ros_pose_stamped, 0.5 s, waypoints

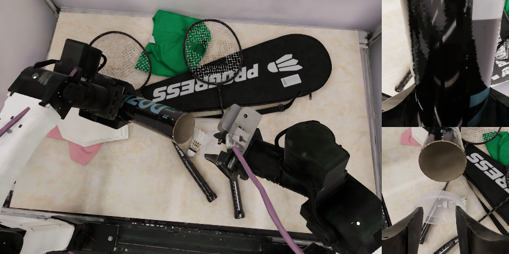R 241 -31 297, 34 84 -42, 92 -38 -3, 41. L 345 187 174, 25 -17 -95, 93 -22 29, 62. Camera 149 3 776, 25 3 -97, 10 -99 -1
right_pose: {position: {x: 0.2409, y: -0.0306, z: 0.2971}, orientation: {x: -0.706, y: -0.461, z: -0.441, w: 0.309}}
right_gripper: {position: 0.0406}
left_pose: {position: {x: 0.3446, y: 0.1867, z: 0.1745}, orientation: {x: 0.779, y: 0.608, z: 0.049, w: 0.147}}
left_gripper: {position: 0.0617}

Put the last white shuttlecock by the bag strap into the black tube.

right_pose: {position: {x: 0.2480, y: -0.0196, z: 0.3115}, orientation: {x: -0.687, y: -0.457, z: -0.470, w: 0.312}}
right_gripper: {position: 0.0526}
left_pose: {position: {x: 0.3454, y: 0.1870, z: 0.1743}, orientation: {x: 0.778, y: 0.610, z: 0.049, w: 0.141}}
left_gripper: {position: 0.0204}
